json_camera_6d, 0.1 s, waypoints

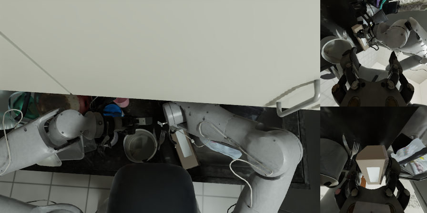R 74 97 1044, 3 33 94, 95 -30 8, 76. L -59 55 825, 80 0 60, 58 -24 -78, 85. Camera 1112, 0 -25 -97
{"right": {"position": [0.074, 0.097, 1.044], "rotation": [-0.311, -0.894, 0.323, 0.950, -0.303, 0.075], "gripper": 0.076}, "left": {"position": [-0.059, 0.055, 0.825], "rotation": [-0.143, -0.970, 0.194, 0.580, -0.241, -0.778], "gripper": 0.085}}

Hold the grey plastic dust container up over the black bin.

{"right": {"position": [0.071, 0.067, 0.996], "rotation": [-0.273, -0.911, 0.310, 0.961, -0.241, 0.140], "gripper": 0.035}, "left": {"position": [-0.059, 0.055, 0.825], "rotation": [-0.142, -0.971, 0.190, 0.586, -0.237, -0.775], "gripper": 0.085}}
